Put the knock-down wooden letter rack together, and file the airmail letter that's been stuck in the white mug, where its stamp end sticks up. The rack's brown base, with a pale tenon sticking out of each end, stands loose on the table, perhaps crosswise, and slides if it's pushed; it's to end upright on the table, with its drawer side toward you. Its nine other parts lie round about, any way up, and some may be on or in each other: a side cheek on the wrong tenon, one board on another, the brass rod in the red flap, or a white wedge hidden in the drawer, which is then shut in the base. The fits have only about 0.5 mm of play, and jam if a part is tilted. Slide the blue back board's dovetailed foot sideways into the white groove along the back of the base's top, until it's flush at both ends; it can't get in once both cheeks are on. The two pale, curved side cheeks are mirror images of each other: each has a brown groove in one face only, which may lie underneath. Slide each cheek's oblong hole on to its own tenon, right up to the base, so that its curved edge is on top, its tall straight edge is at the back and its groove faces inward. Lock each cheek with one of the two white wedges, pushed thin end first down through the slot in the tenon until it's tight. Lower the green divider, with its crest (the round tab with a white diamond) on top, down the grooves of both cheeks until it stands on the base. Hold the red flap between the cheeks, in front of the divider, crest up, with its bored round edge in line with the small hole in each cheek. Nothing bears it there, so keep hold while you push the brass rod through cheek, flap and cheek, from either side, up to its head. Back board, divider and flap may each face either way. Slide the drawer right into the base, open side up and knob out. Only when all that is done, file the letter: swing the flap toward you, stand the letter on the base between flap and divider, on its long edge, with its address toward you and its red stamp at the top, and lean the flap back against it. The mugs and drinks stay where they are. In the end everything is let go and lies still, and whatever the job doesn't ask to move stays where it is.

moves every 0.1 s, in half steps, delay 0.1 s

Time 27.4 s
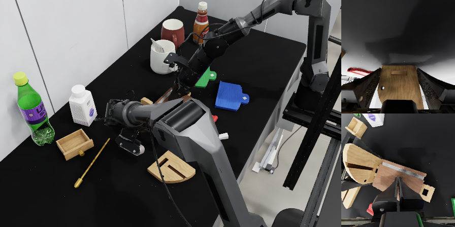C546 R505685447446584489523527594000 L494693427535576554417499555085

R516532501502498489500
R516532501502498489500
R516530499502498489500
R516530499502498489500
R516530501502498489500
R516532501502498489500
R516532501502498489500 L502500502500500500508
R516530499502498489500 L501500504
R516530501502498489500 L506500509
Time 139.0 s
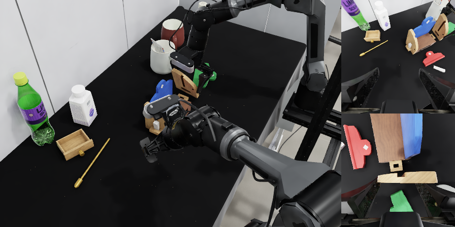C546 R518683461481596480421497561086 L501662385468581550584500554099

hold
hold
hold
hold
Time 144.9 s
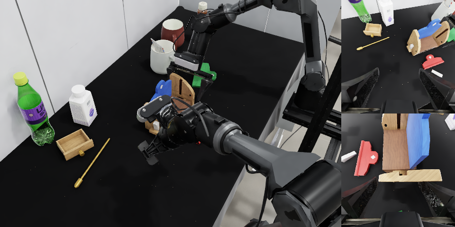C546 R516688456471581449414501551099 L499664387472584546574488566099

R494496501 L495498519509462466500
R496496501 L495500519509462466460
L495500519509462466460
R504498510 L495500519509462466471
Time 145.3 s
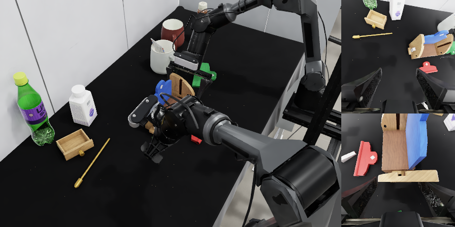C546 R515687456470581449414501551099 L498666389478587544555474579065

R509498517 L495500521507462466491
R514500526504500497500 L495500521507462466500
R520504533507500495500 L495500521507462466500
R517512530515498491500 L495500521507462466500
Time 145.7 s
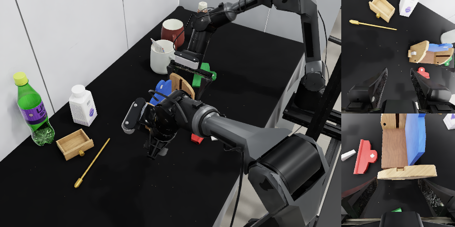C546 R516687458471582450414501551099 L497667392483589542536466587056

R512520524523498490500 L498500523507462466500
R505522515523498490461 L498500523505462467500
R500524510523498490461 L498500523505462467500
R492522503515500495475 L496502523505462467500
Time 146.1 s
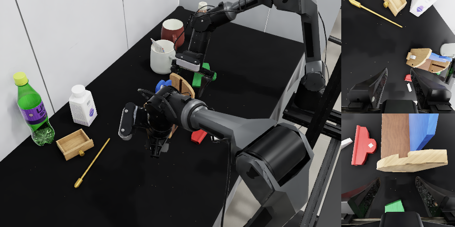C546 R518690461477588458413500549076 L496669395490591541511460591056

R491522497510502496494 L496502525505462467500
R488518490506502499500 L498502525503462467500
R483514485 L498502525503462467500
R481510481 L498502525503462467500
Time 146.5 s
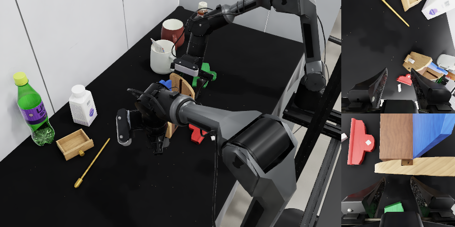C546 R518692459480590462412500548061 L495671398498592540481460590056

R481508481 L498504525502462465500
R483506483 L498504527502462465500
R483506483 L498504527500462465500
R486506488 L498504527500462465500
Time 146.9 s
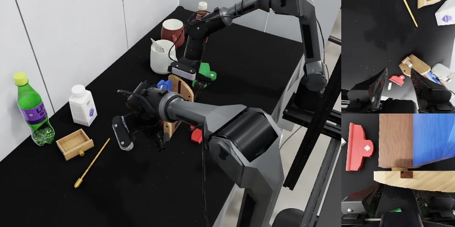C546 R516692456480591463412500548061 L494673402505591540456466583056

R489506492 L498504527500462465500
R491506497 L499506529500464465500
R493506497 L499508531500464465500
R494506499 L499510531498464466500
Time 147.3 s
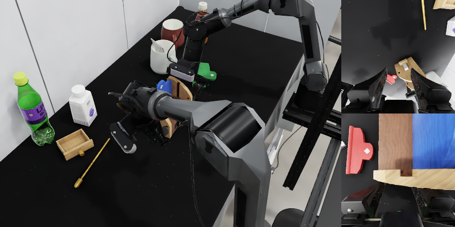C546 R515692455480591463412500548061 L493676406511590541437474574056

R494506499 L499510531498464466500
R494506499 L501510528499468470500
R493506497 L503510528499472472500
R493506497 L502508526500478476500
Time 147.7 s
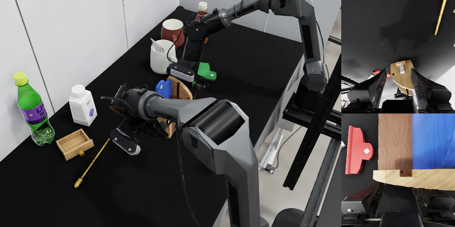C546 R515693455479591463413500549061 L492680410518589543420488559056

R496504499 L502506524501480480500
R498502498 L506504521502486486500
L505504519500490488500
L505502519501492492500
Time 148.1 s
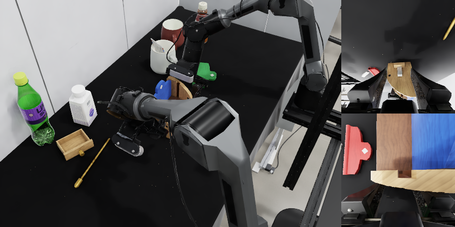C546 R514693455479591464413499549061 L492683412522588543414496552056

L505500519503494493500
L507500519503494493500
L508502521503496493500
L507500517
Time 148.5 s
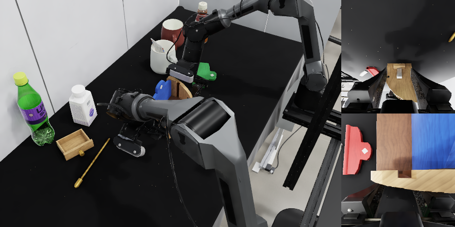C546 R514693455479591464413499549061 L493685414524587543413500549056

L505494515
L504490513
L504488512
L504488512
L504488512
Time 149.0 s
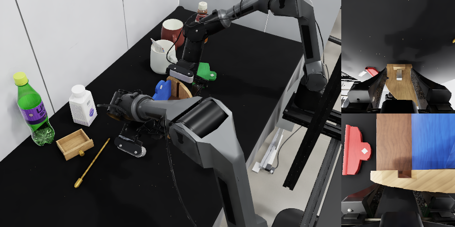C546 R514693455479591464413499549061 L493686414524587543413500549056

L504490510
L501494506
L500496502
hold
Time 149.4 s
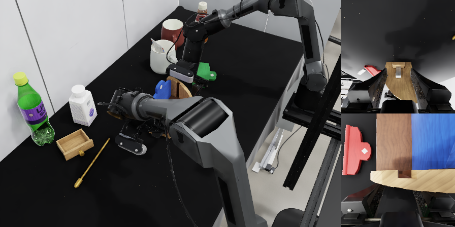C546 R514693455479591464413499549061 L493685416524586544413500548056

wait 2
R501492504498502500500 L502508502
R501484508498502502500 L504516501
R505468517 L509528507
R508452527 L513540508
R509442531501504504500 L515544508
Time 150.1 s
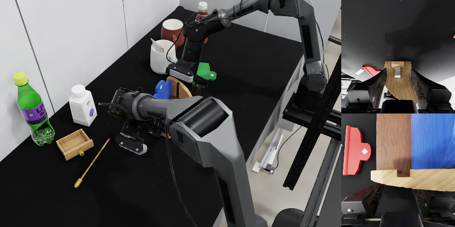C546 R514691456478590463413498549061 L493686417524586546412499548056

R509444533501504504500 L513542506
R505454528501506506500 L511532502498502500489
R498462525499506508500 L510524498498502500489
R495466521499508508500 L507518495498502498460
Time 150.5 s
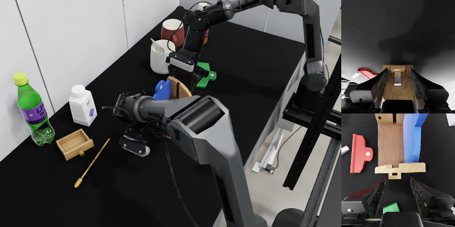C546 R513684458473589464414495551061 L494690419523586546412498547046

R493466519499508508500 L507514493498502498460
R491466520502508510500 L505512493496502499465
R491466520502508510500 L505514493496502499465
R491466520500508510500 L505512493498502498465
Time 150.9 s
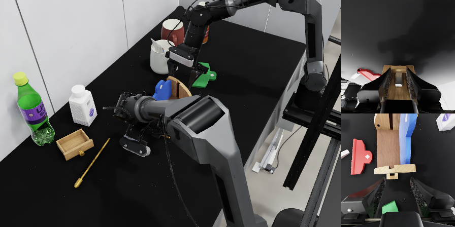C546 R512680459470588463415493553061 L495690419523586546412499548036

R487466522500510512500 L505512493
R485460523500510514500 L505512493
R483456521501512516500 L505512493
R476442514500514522500 L505510495
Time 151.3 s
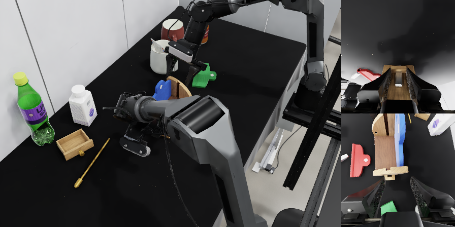C546 R509676459463585464418488556061 L495690419523586546412499548036

R469432509499518529500 L504508497498506500490
R465420500497524533500 L506508497496508501490
R462414492494526535500 L506508497496510501490
R468428489493522530500 L504506499498510500490
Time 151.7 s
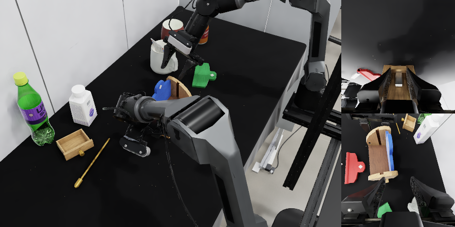C546 R503665459446578467427476564061 L495690419524586546412498548036

R476436480492522528472 L504506499498510500490
R481442471490526528472 L504506501498510500490
R488458478491520522485 L504508499496510501490
R494462466489522522500 L504506499498508500490
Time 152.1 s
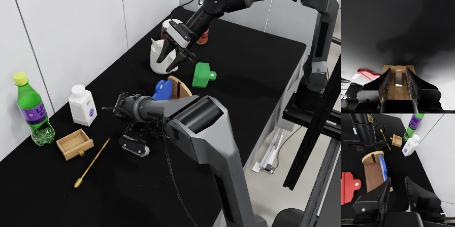C546 R498656453432567470439470573034 L495690420525586545413498550036

R500466451485524523500 L506506499498506500490
R502472461489522520500 L506506499498506500490
R511482456486522516500 L504506497
R520492448485524517500 L504506499
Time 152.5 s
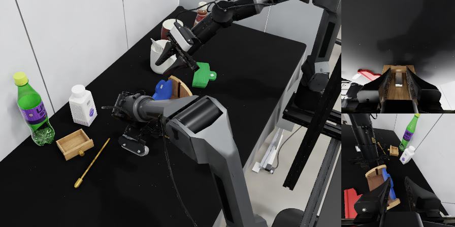C546 R498653444423557473450470581034 L495690420525586545414498550036

R522496450484522515500 L506506499
R532506450486522512500 L506506497
R541512455485520509500 L506506497
R547518456487520508500 L506506497
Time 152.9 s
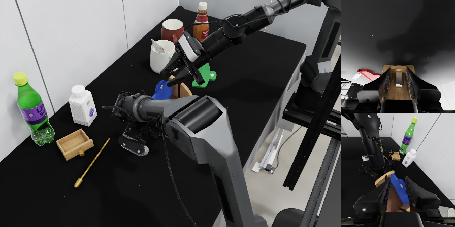C546 R503654432417551477460475588034 L495690420525586545414498551036

R554524461489518506500 L504506497
R559528466489518506500 L504506497
R562530470493516505500 L504506497
R565532477493514505500 L504506497
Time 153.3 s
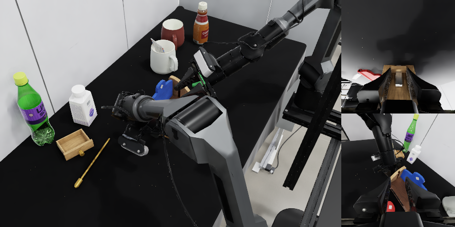C546 R511660424415549481468480593034 L495690420525586545414498551036

R566534485492514503500 L504506497
R569536489494514501500 L506506497
R544520497496510503500 L504506497
R547520502496510501500 L504506497
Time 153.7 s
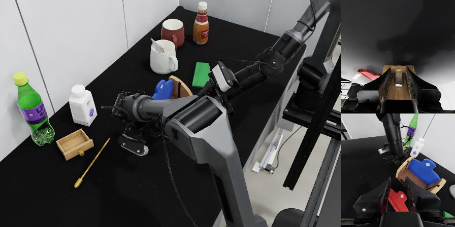C546 R524667419414549485474484595034 L495690420525586545414498551036

R554526505496510501500 L504506497
R567534503498510500500 L504506497
R548524506498508500500 L504506497
R548524510498508498500 L504506497
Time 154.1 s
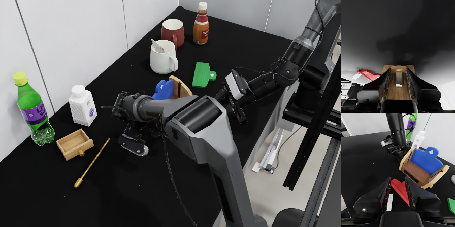C546 R533673418414550487477486596034 L495690420525586545414498551036

R555530511495508497500 L504506497
R563536512495508495500 L504506497
R559536515495508493500 L506506497
R549532516494508491500 L504506497
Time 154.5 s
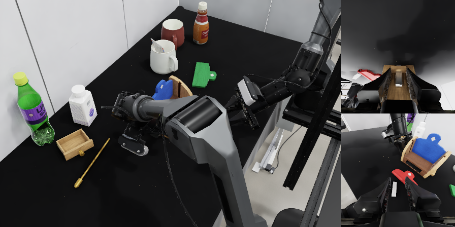C546 R543679418416553489480489597034 L495690420525586545414498551036

R535522515495508493500 L504506497
R524516512495506495500 L506506497
R520514509495504495500 L506506497
R518514509497504494500 L504506497
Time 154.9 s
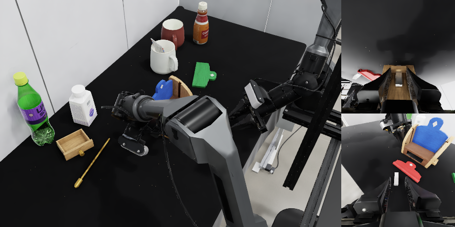C546 R548683418419557490483493598034 L495690420525586545414498551036

R515514508497504494500 L504506497
R515516508497504492500 L504506497
R513516508497502492500 L504506497
R511514506 L504506497
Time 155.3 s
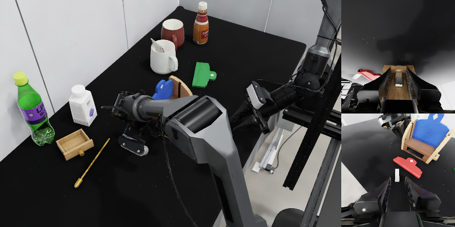C546 R550684419420559491486497599034 L495690420525586545414498551036

R511514504499500494500 L506506497
R512514502497500492500 L504506497
R512516502497500492500 L504506497
R512516502497500492500 L506506497
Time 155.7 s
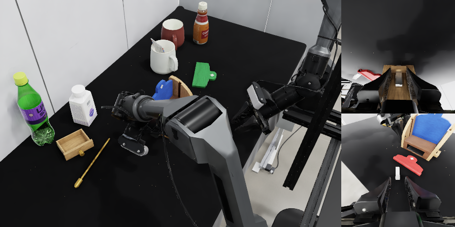C546 R551685418421561490487499599034 L495690420525586545414498551036

R511514502499500494500 L506506497
R509512505 L504506497
R507512507 L504506497
R505510507 L504506497
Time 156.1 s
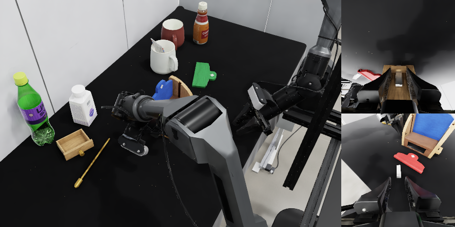C546 R552686418422562490487501599034 L495690420525586545414498551036

R503510506 L506506497
R503508506 L504506497
R503508506 L504506497
R503506506 L504506497
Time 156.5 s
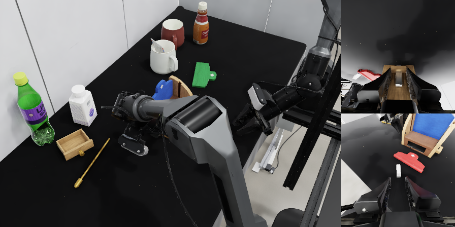C546 R553686418423563490488501599034 L495690420525586545414498551036

R501504504 L506506497
L506506497
L504506497
L504506497
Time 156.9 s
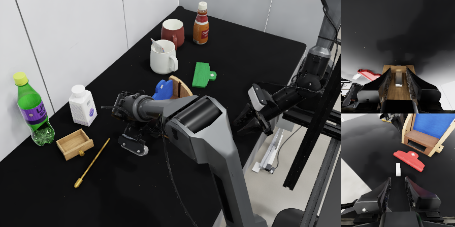C546 R553687418423563489486500599034 L495690420525586545414498551036

L506506497
L506506497
L504506497
L504506497
L506506497
R492504499 L506506497
R481508497 L504506497
R473516494 L504506497
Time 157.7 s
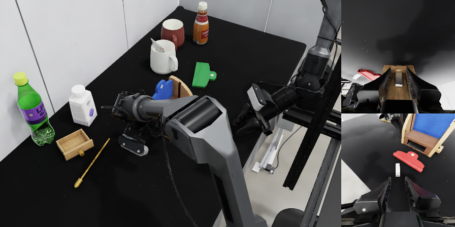C546 R552688419423564490487499599033 L495690420525586545414498551036

R468516491 L506506497
R470514489 L506506497
R474508488 L504506497
R478506489 L504506497
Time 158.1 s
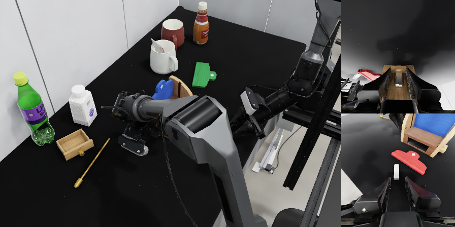C546 R548691419424564490486499599033 L495690420525586545414498551036

R480504489 L504506497
R480504491 L506506497
R480504491 L504506497
R483502493 L504506497
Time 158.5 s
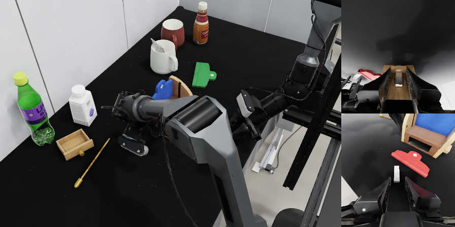C546 R546693418424564490486499599033 L495690420525586545414498551036

R485500492 L504506497
R487500492 L506506497
R489498492497500505490 L506506497
R491496493497500505490 L504506497
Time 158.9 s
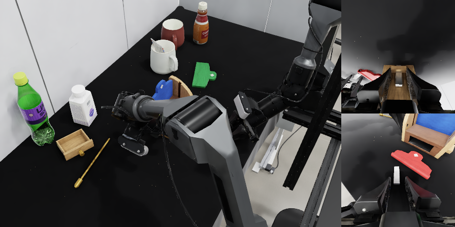C546 R545695418424565490486499599029 L495690420525586545414498551036

R491492493497502505495 L504506497
R491492497 L504506497
R492492499 L504506497
R492492499 L506506497
